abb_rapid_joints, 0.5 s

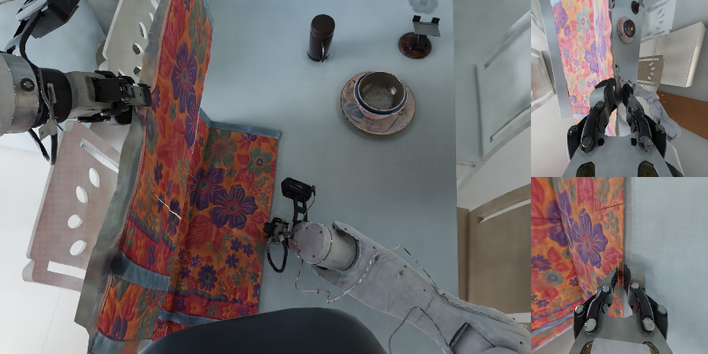R joints -60 -54 38 -97 8 43 18, 438 -82 18, 48 39 -78, -25 -79 -55, 9. L joints -18 -52 -32 -83 -19 43 -81, 492 80 557, 34 -60 -72, -23 -80 55, 9. Camera 171 -23 1016, 37 -7 -93, -19 -98 0
T_ROB_R: MoveAbsJ [-59.6,-53.7,37.5,-97.1,7.6,43.4,18.3], vmax, fine, tool0;
T_ROB_R: g_MoveTo 9.1;
T_ROB_L: MoveAbsJ [-17.5,-52.0,-32.2,-83.0,-19.2,42.8,-81.3], vmax, fine, tool0;
T_ROB_L: g_MoveTo 9.2;

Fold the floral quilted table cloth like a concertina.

T_ROB_R: MoveAbsJ [-57.6,-58.6,36.5,-94.1,7.2,44.3,17.7], vmax, fine, tool0;
T_ROB_R: g_MoveTo 0.0;
T_ROB_L: MoveAbsJ [-18.6,-64.8,-27.6,-89.7,-30.2,57.3,-61.5], vmax, fine, tool0;
T_ROB_L: g_MoveTo 0.0;
